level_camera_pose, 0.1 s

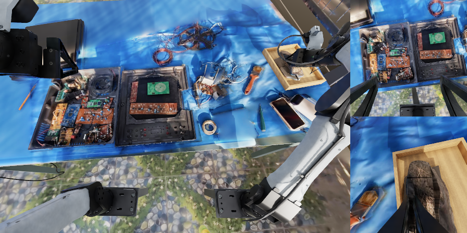R 500 480 496, -12 73 68, 99 11 5, 9. L -266 230 219, 1 88 47, 100 1 -4, 98. Camera 541, -1 91 42, 100 1 0
R625620374488573568599511505009 L434557305501588547600501496098

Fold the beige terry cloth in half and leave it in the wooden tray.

R624621373486573567599515505000
